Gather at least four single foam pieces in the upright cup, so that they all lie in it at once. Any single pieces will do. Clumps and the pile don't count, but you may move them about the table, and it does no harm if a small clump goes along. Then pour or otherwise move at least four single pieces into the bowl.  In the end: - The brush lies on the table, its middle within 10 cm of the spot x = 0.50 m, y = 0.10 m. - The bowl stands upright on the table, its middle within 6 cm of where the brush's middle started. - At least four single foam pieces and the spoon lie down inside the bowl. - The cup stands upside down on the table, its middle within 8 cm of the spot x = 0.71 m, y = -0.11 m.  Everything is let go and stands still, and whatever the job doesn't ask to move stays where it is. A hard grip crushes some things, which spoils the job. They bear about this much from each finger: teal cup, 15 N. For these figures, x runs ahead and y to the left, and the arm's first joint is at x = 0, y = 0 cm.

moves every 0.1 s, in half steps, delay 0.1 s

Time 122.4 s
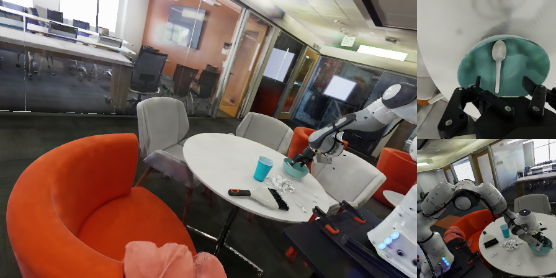C522 R686631554487594531408500460087e703495451

hold
hold
hold
hold
hold
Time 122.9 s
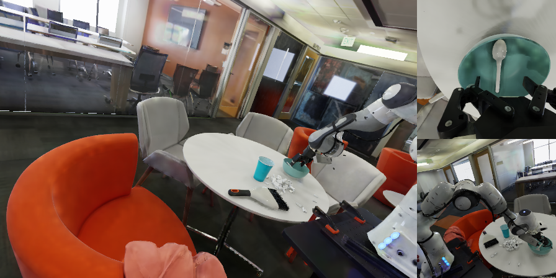C522 R686631554487594531408500461088e703494450

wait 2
R497482501
R497464501
R485424493496494499500
R475392481491486497500
R444400452475460487500
R421420428461436479500
R403448409452418467500
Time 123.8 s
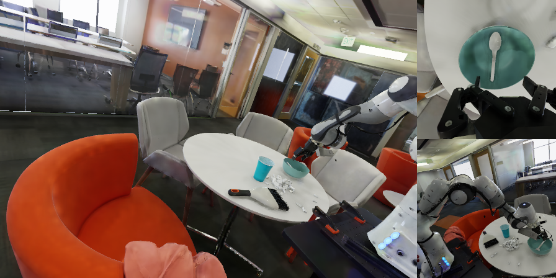C522 R682619553487596525413501451088e701487448

R392468406452412461500
R386480410454410453500
R386482418458412448500
R391482422464412442500
R395480428470414438500
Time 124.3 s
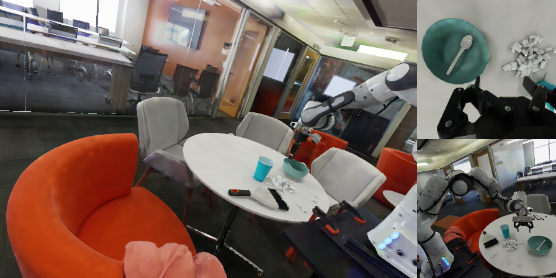C522 R661614534508599494451498413088e686479445

R399478431478414432500
R398476433484416427500
R397474435493418424500
R393476435500420422500
R391478435510424423500
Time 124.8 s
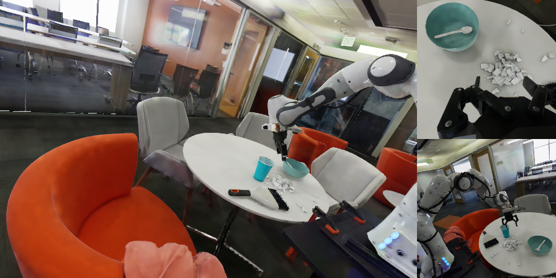C522 R640610518553585500504497400088e661480441

R390482432521426423500
R388484430531428426500
R388484430540430429500
R393496433547434435500
R398510439549436440500
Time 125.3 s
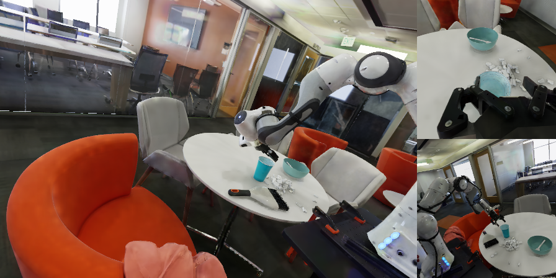C522 R618606503575549544552498414088e635485428

R430564462536458461500
R459614482524478478500
R485618508514494490500
R496602524508502494500
R494568525507504498500
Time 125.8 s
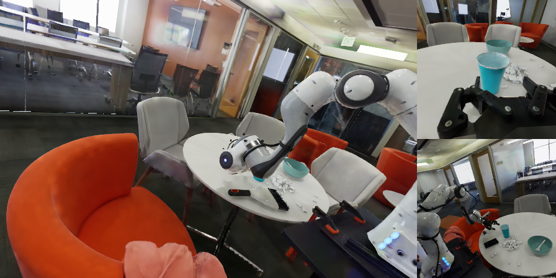C522 R609619494569525568571498430088e620500418

R486544517506504500500
R482524509
R484514505
R489508503
R491506501
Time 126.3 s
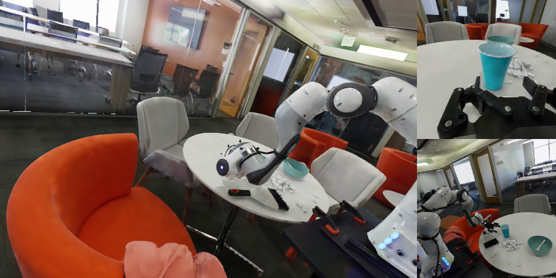C522 R609626496569524568570499429088e618509419

R491506501
R492506499
R494506500
R495506496
R497504495
